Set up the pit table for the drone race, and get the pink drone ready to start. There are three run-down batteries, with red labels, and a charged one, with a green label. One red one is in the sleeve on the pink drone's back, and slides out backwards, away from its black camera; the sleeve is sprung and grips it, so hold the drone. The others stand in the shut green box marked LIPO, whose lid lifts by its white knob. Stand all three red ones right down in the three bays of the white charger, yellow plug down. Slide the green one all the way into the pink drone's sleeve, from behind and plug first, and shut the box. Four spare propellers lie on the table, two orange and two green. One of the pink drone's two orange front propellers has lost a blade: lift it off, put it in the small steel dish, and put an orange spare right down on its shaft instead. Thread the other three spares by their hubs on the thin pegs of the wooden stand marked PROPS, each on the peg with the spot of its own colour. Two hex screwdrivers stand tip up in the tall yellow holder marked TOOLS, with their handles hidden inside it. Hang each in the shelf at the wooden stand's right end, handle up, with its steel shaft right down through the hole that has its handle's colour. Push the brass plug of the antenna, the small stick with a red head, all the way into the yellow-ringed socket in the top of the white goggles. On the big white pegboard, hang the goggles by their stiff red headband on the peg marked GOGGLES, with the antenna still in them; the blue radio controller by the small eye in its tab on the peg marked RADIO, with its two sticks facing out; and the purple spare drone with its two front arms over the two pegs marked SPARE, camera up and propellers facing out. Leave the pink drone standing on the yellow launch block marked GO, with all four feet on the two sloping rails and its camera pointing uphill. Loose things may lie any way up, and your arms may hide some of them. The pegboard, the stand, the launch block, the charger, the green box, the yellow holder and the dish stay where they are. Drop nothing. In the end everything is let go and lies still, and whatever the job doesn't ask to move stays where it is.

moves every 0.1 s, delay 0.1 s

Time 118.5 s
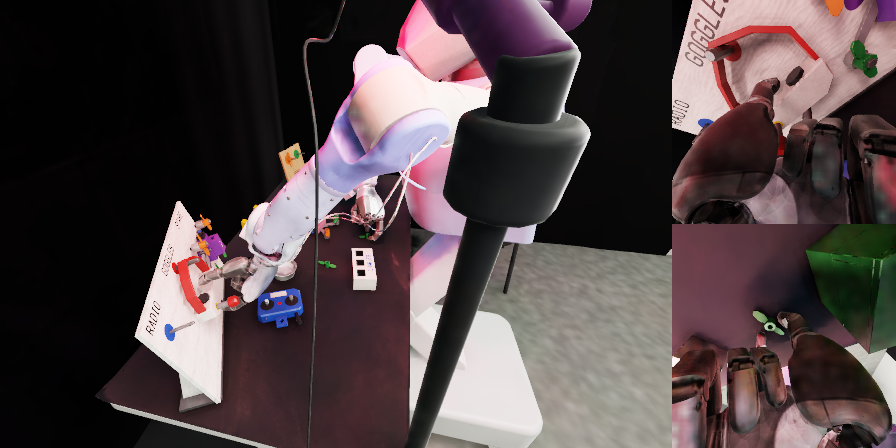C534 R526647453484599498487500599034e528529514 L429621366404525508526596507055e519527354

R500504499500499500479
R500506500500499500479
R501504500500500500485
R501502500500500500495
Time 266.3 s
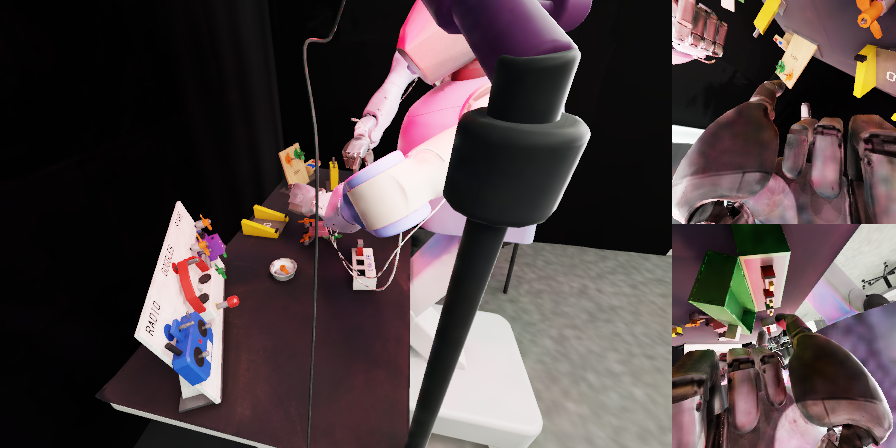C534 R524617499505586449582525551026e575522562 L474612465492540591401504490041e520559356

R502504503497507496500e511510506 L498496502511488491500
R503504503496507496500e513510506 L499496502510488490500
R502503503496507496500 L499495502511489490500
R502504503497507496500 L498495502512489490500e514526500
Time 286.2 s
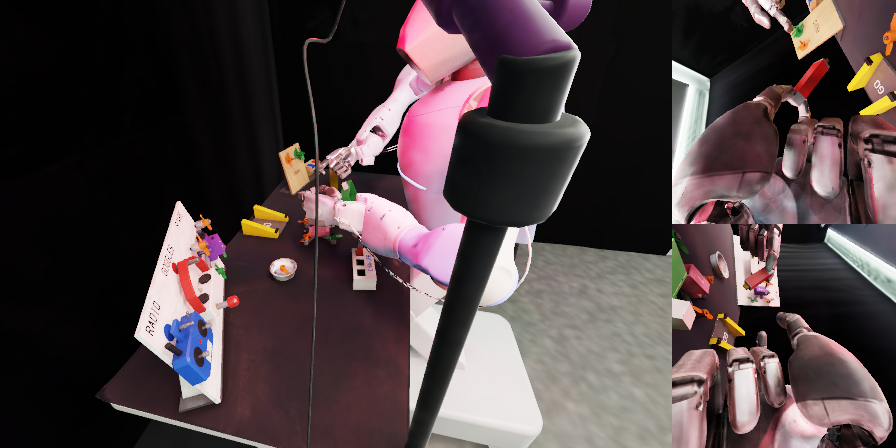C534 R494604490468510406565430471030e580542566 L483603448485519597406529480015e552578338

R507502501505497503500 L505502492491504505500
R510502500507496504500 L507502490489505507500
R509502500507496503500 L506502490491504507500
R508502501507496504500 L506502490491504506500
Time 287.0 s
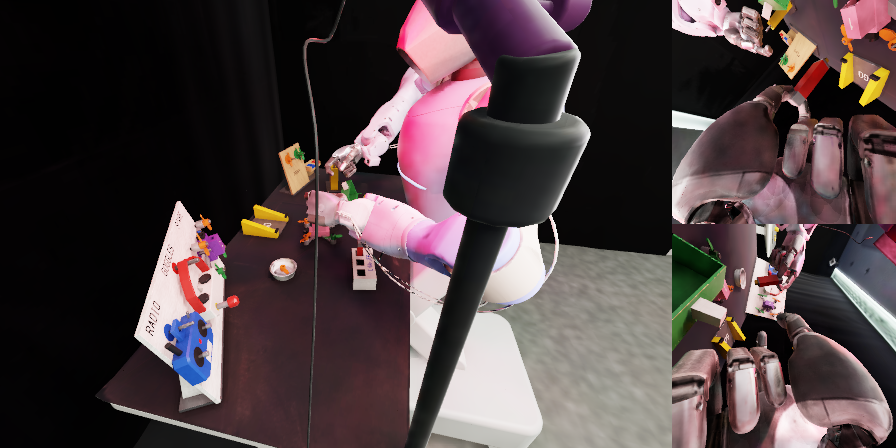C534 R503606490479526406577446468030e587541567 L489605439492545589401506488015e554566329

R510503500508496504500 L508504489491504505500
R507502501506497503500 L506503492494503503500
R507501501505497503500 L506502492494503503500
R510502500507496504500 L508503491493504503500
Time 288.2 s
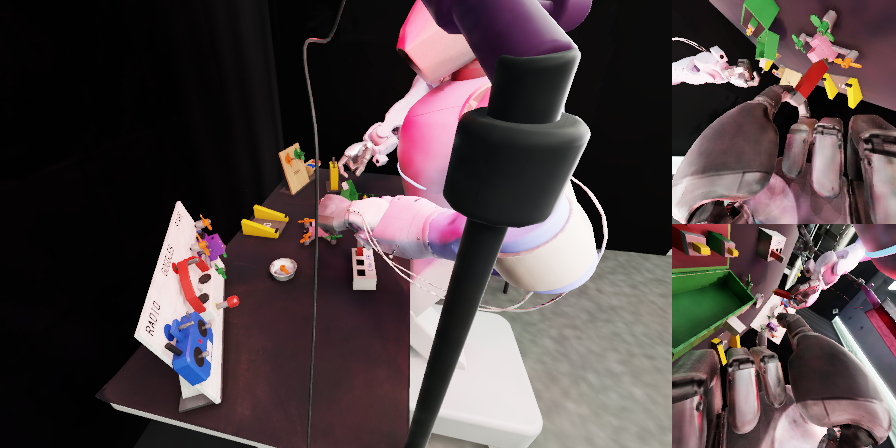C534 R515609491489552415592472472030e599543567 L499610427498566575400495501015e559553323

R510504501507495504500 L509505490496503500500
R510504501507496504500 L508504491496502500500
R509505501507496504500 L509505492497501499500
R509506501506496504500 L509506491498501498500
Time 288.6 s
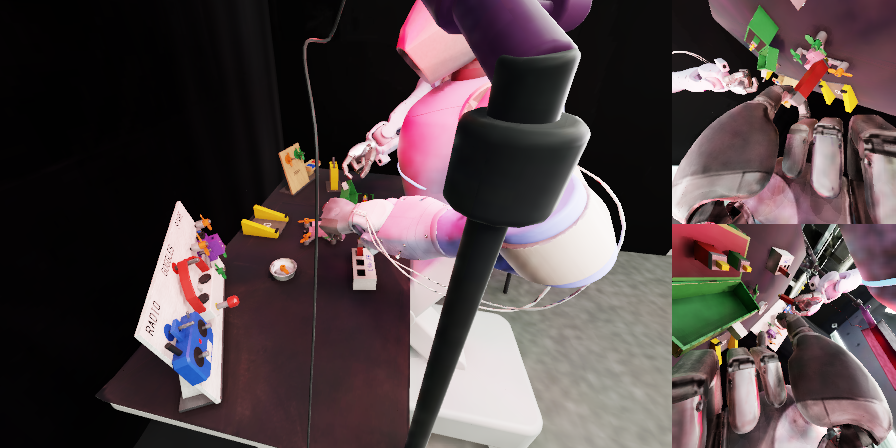C534 R520612491491560420595481476030e603544567 L503613423501570571400497504015e561549321

R509506501506496504500 L509505491498502498500
R508505501506496504500 L509505492
R507507502506497503500 L509505492499501498500
R507509502505497503500 L509505491498501497500
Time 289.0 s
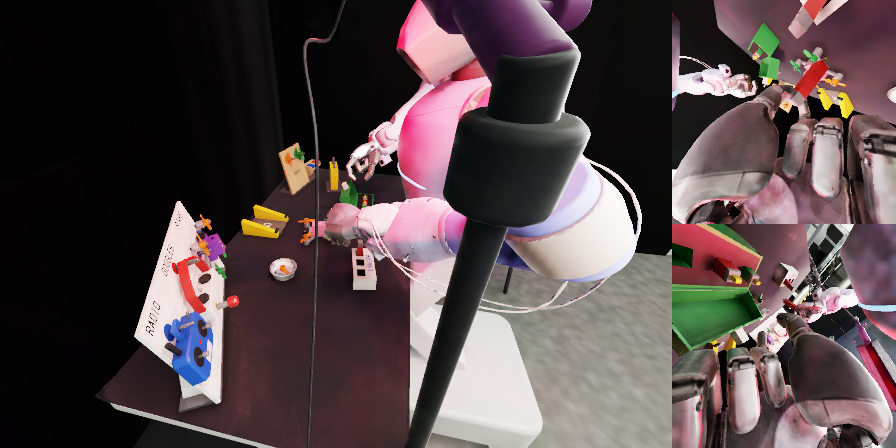C534 R523614491493566425597488480030e606544567 L506615419504572570400500506015e563546321

R506509502505497503500 L509506491498501497500
R505508502505497503500 L509506492499501498500
R504508502504498503500 L509505492499501498500
R502505502 L505502495
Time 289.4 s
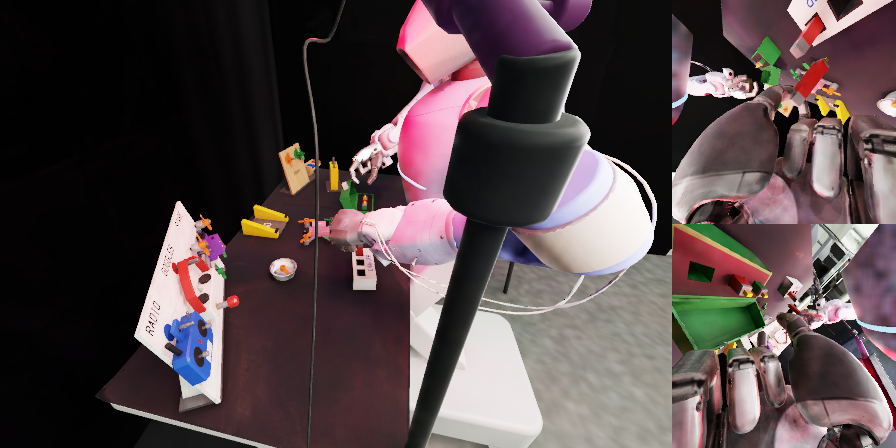C534 R525618492493571429598493483030e606545567 L510617416507573568400503507015e564543320

R501504501502499501500 L504502496499501499500
R501506502 L506503495499501498500
R501507502502499501500 L506504495
R501506501 L506503495499501499500
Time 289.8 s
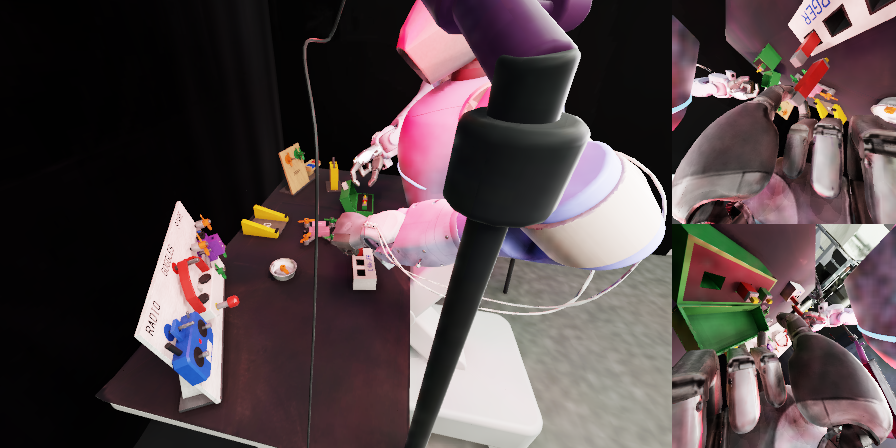C534 R526620493493572431599495485030e605544567 L512618414509573567400505508015e565541320

R501505501502499501500 L505503495
R501505502 L504503496499500499500
R501505502501500501500 L504502497499500498500
R501504501501500502500 L504502497
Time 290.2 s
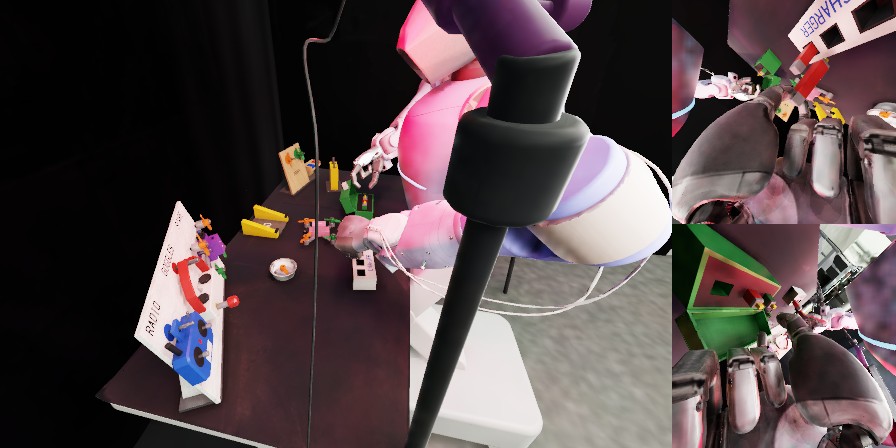C534 R526622493493574433599497486030e603544567 L513619412511574566401507508015e565540319

R500503501 L503502497
R500503501501499501500 L503501497499501499500
R500503501 L503501498
R500503501 L503501498
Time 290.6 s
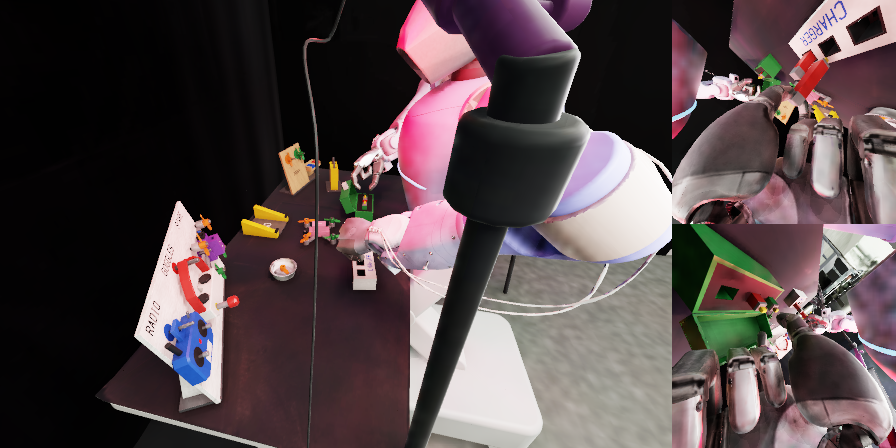C534 R527624494493574434599498487030e602544567 L514620411512575565401508509015e566539319

R500503501501500501500 L503501498
R500503501 L503501498
R500503501 L502501498500501499500
R501502501501499500500 L502501498
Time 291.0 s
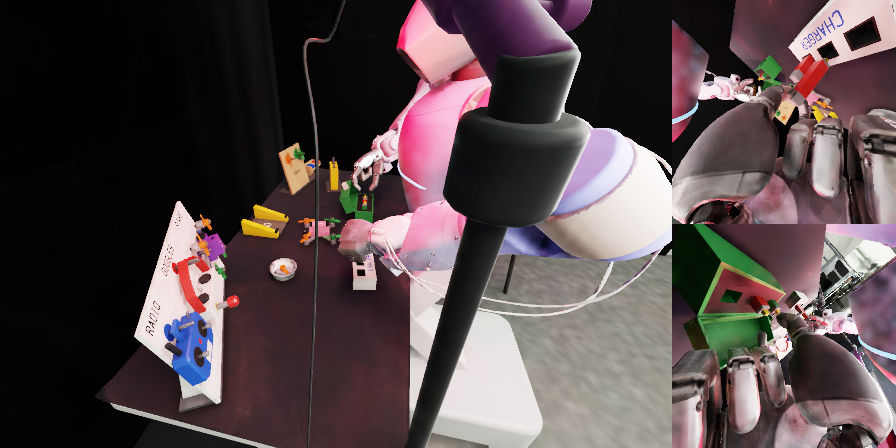C534 R527625494492575434599499487030e601544567 L516621410513575565401509509015e566538319

R501502501 L503501498
R500503501501500501500 L503502498499500499500
R500503500 L503502498
R500502500 L502501498
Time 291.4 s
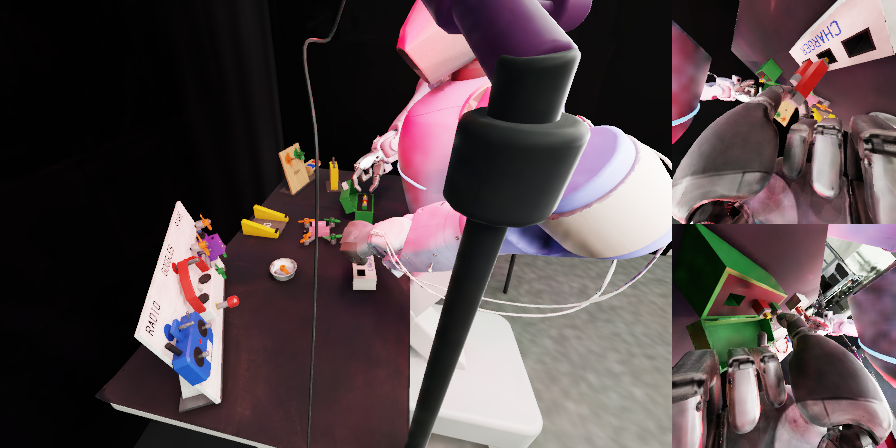C534 R527626494492576435599500488030e601544567 L517621409514575564401510509015e566538319

hold
hold
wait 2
L500499501500501501500
L500499502500502502500
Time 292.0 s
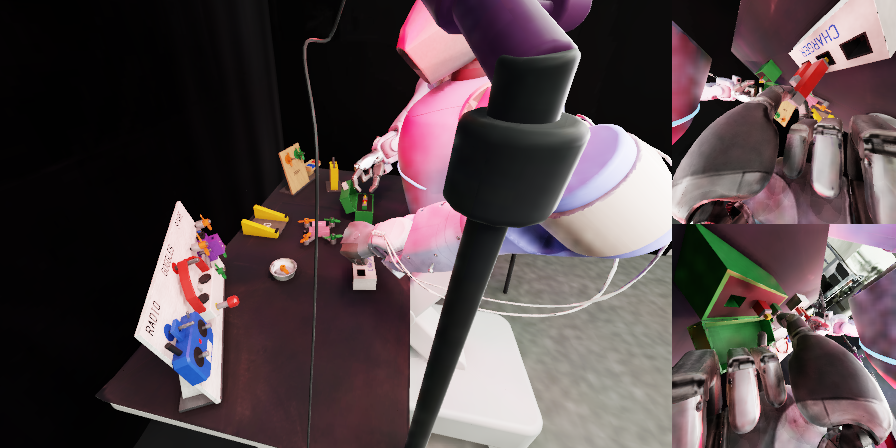C534 R527626494492576435599500488030e600544567 L517621409514576564401510510015e566538319

L500501502
L500502501
L500503500
L500504500
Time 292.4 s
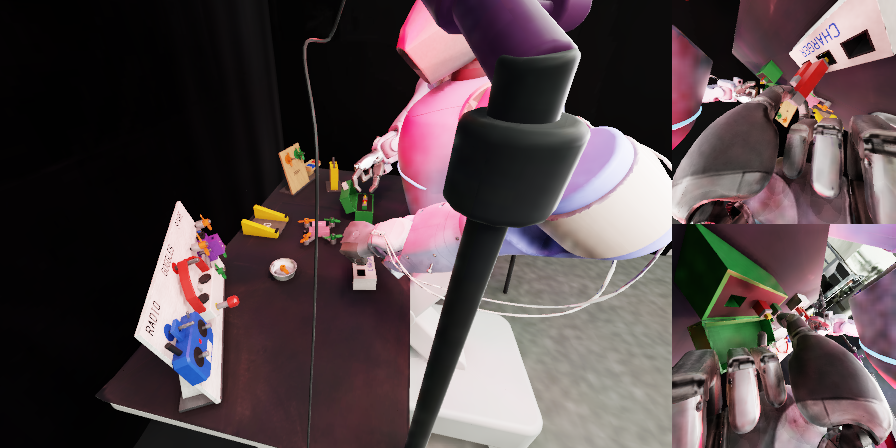C534 R527626494492576435599500488030e600544567 L517622410514576564401509511015e566538319

L500504501
L500503501
L499503500
L499504499
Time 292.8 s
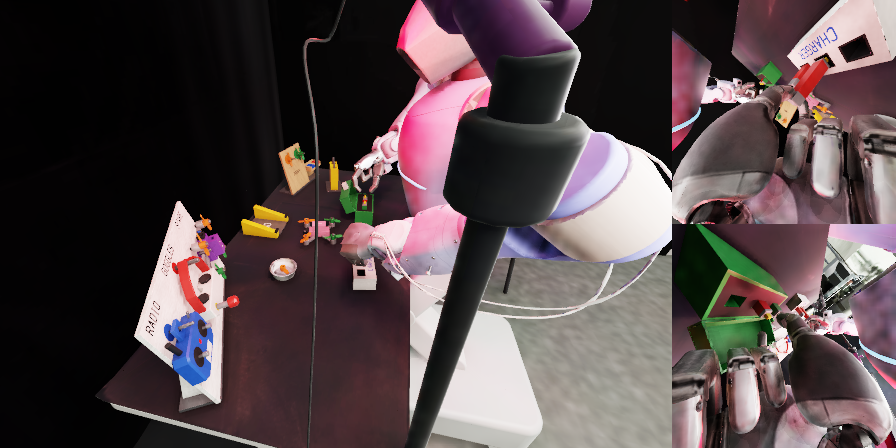C534 R527626494492576435599500488030e600544567 L517624410514576564401509511015e566540319

L500504500
L500504501
L500503500
L500503500
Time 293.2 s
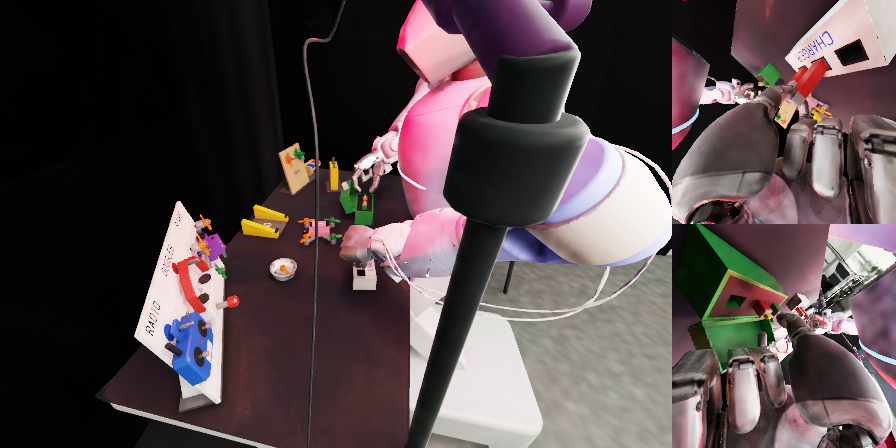C534 R527626494492576435599500488030e600544567 L517625410514576564401509511015e565541320

L500503500
L500504500
L500504500
L500502500
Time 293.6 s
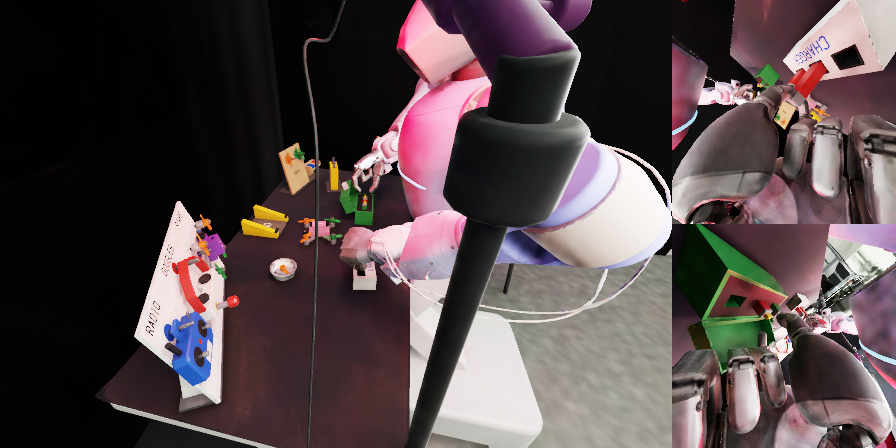C534 R527626494492576435599500488030e600544567 L517627410514576564401509511015e565542320

L500503500
L500504500
L500504501
L500504501
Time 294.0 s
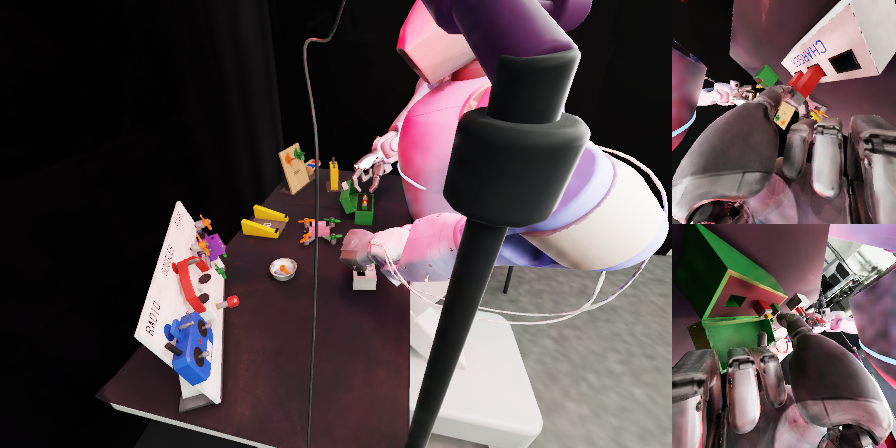C534 R527626494492576435599500488030e600544567 L517628410514576564401509511015e565543320

L500502500
L500502500
L500504500
L500504500
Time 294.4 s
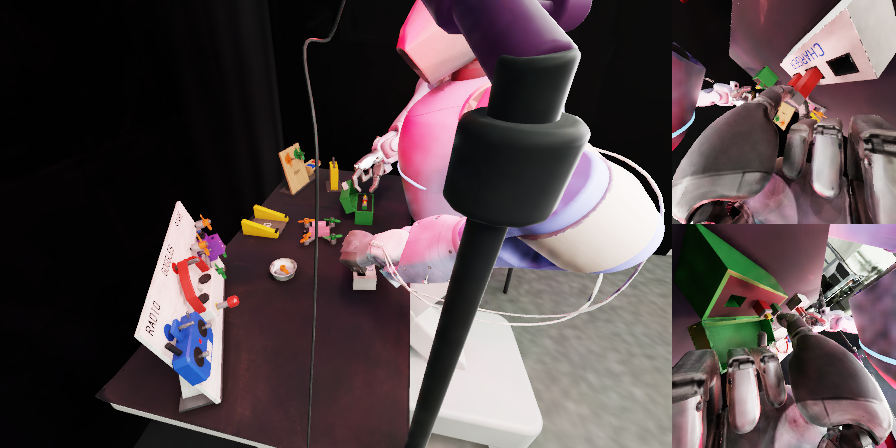C534 R527626494492576435599500488030e600544567 L517629410514576564401509511015e564544320

L500504500
L500503500
hold
hold
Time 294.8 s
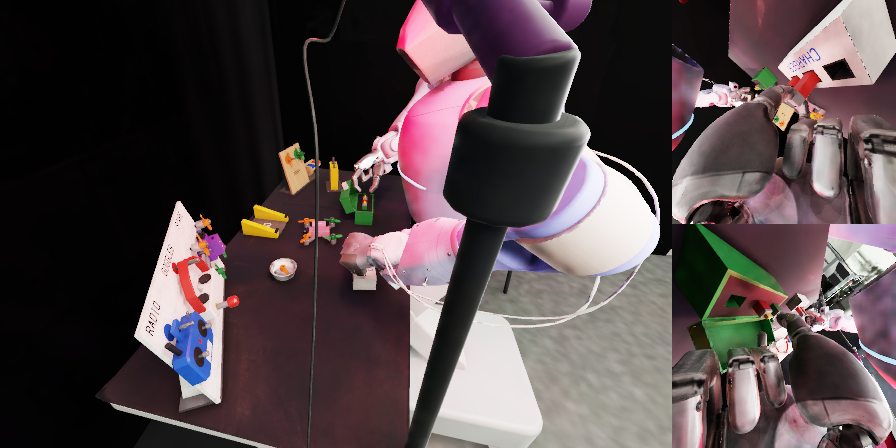C534 R527626494492576435599500488030e600544567 L517630410514576564401509511015e564545320

hold
hold
L500500500500500500514
L500499500500500500506
L500499500500500500512
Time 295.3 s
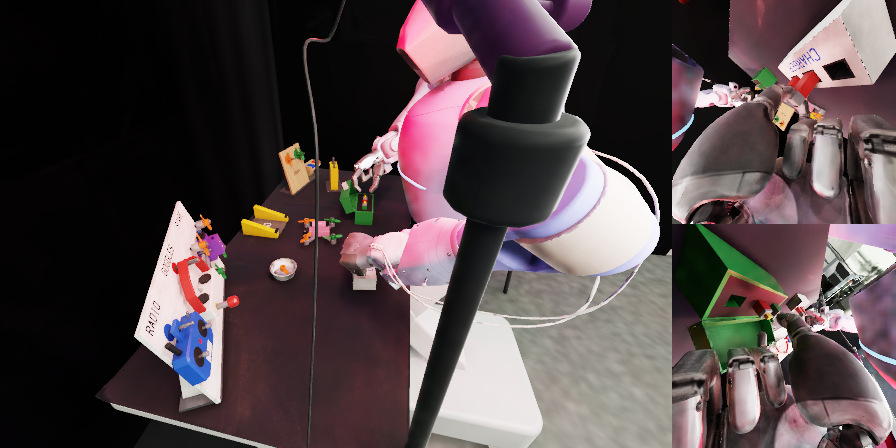C534 R527626494492576435599500488030e600544567 L517630410514576564401509511019e564545320

L500500500500500500510
L500500500500500500506
hold
hold
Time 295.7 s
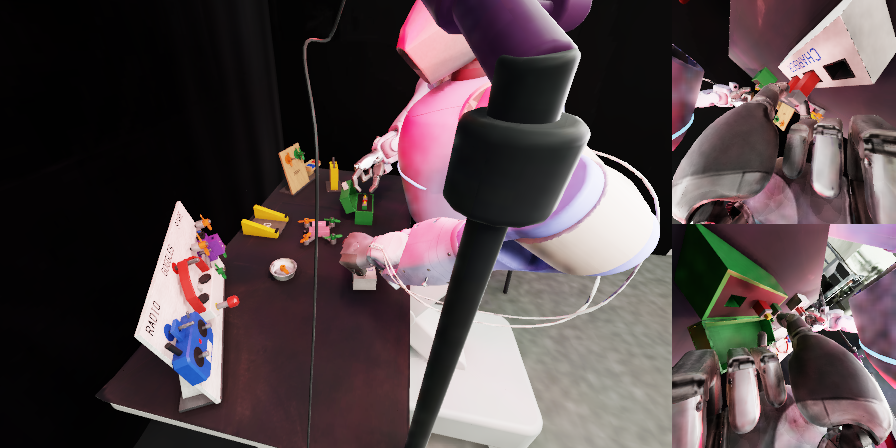C534 R527626494492576436599500488030e600544567 L517630410514576564401509511027e565544320

hold
R500500500501499500500 L499494498
R500500500502498500500 L498489495501500500500
R500500500502497500500 L497488494
R500500500502497500500 L497488494501499499500
R500500500502498500500 L498489495
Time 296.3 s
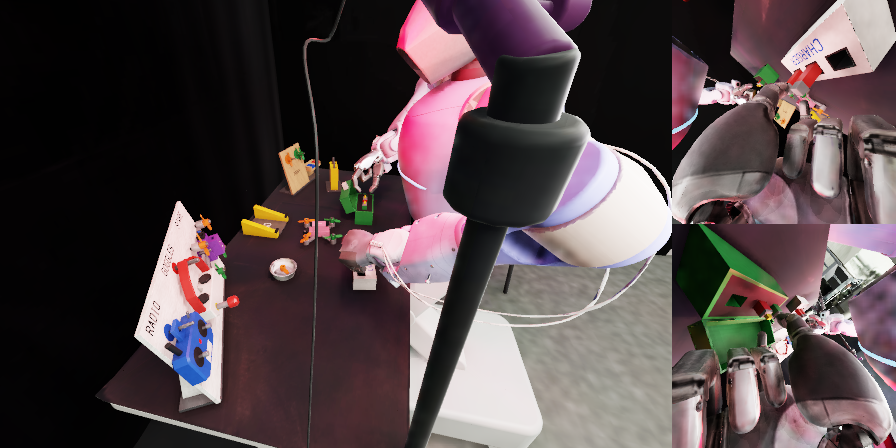C534 R527626494494577437600500491030e600544567 L516625407514575565401509510027e565541320

R500500499502498500500 L495491499503499498500
R500500499502497500500 L491491502505498496500
R500500500502497500500 L489491503506497495500
R500500500502497500500 L490491503506497496500
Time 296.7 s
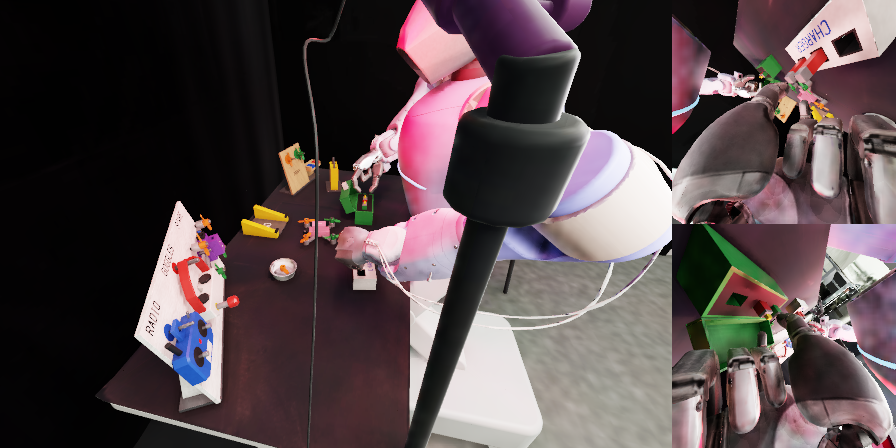C534 R527626494496579439600500494030e600543567 L512621408516568571401515508027e566539319

R500499500502498500500 L491492503505498496500
R500499500502498500500 L490493504505497496500
R500500500502498500500 L489493505507496495500
R499500499502497500500 L489494505507497495500
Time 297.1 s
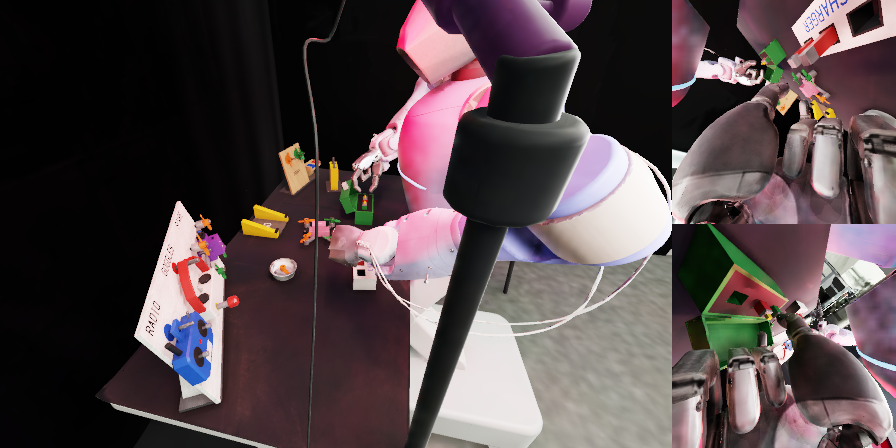C534 R527626494497580440600501496030e599543567 L508618409517562577402520505027e565541320

R499500499503497500500 L490494505506497496500
R500500500503497500500 L490494505506497495500
R500500500502498500500 L489494505507497495500
R500499500502498500500 L489493506507497495500
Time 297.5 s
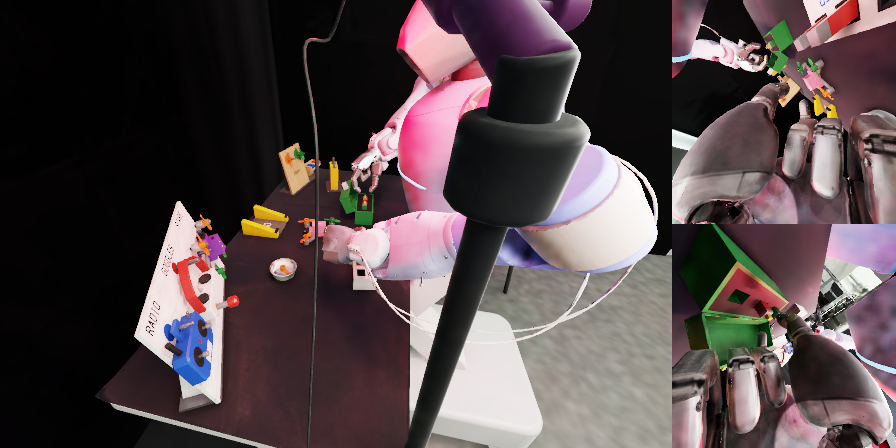C534 R527626494499582442600501499030e599543568 L504615411517553583404527503027e564544320

R500499500502497500500 L490494506506497495500
R500500500502497500500 L490494505506497495500
R500500500502498500500 L489494505507497495500
R499500500502498500500 L489494505507497495500
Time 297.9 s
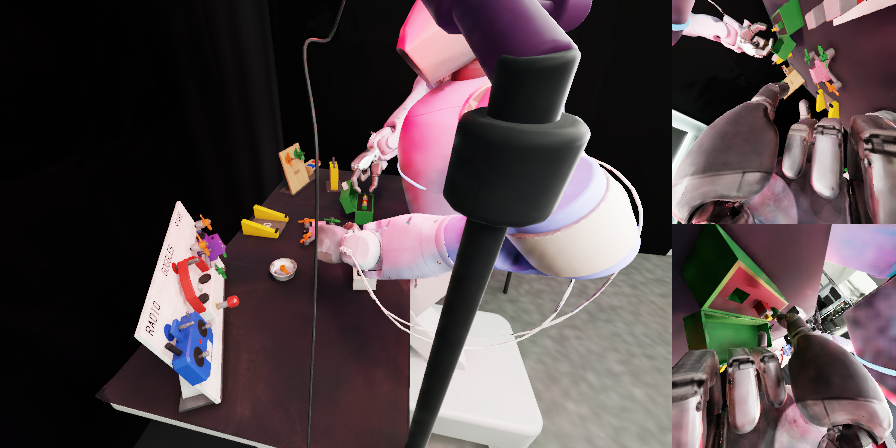C534 R527626494500583444600501502030e598543568 L499613414516541590406535501027e562547321

R499500499503497500500 L491494505506497496500
R500500500502498500500 L494496503504498498500
R500499500501499500500 L495497503503499497500
R500499500502498500500 L493496504504498496500
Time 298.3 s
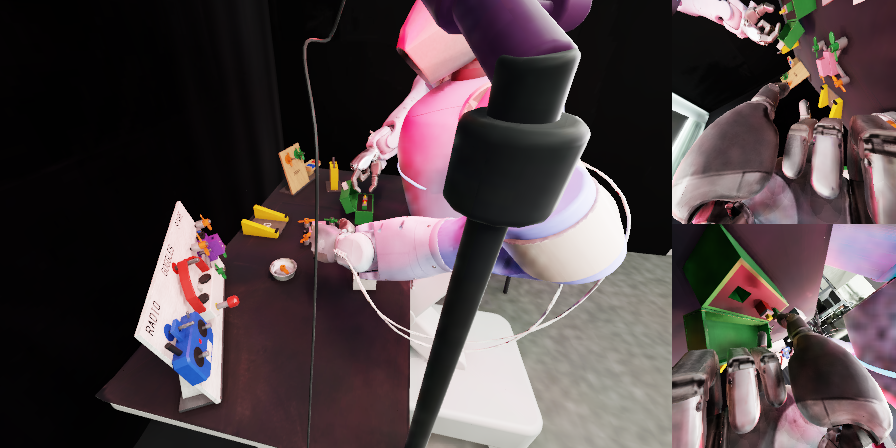C534 R527626494502584446600501504030e597543568 L496611415516535593408540501027e561549322

L493496504504498497500
L494497503504498497500
R500500500501498500500 L494497502503498497500
L495497502503499498500
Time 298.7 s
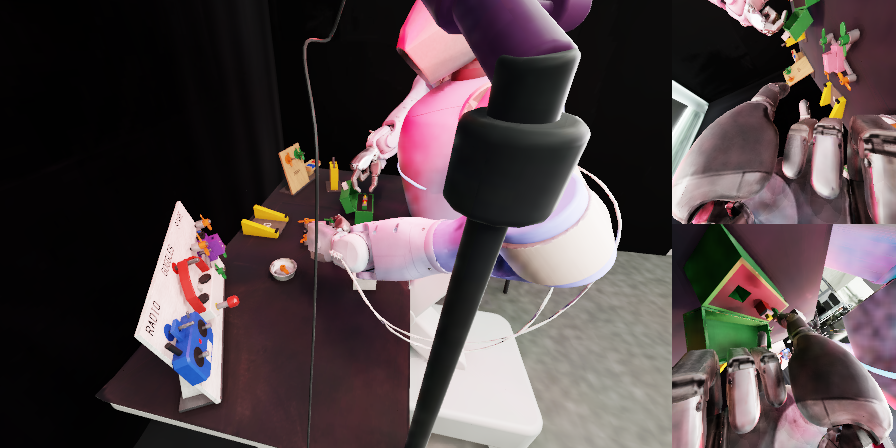C534 R527626494502585447600500505030e597542568 L493609416514529594410543500027e560551322

L495497502503499498500
R500500500501499500500 L497498502
L497499502502499499500
R500500499501499500500 L497499502502498498500
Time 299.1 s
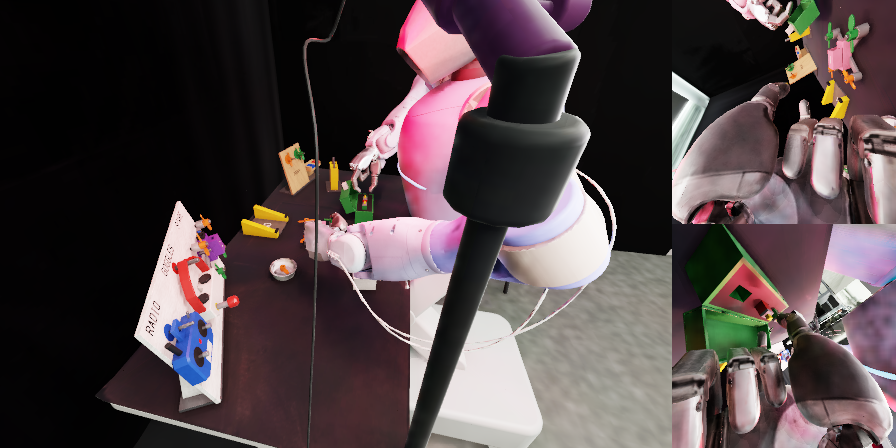C534 R527626494503585447600501506030e597542568 L492608417514526596411545500027e560552322

L497498502
L497498501502499499500
R500500500501499500500 L497498501502499498500
L497498502502499498500
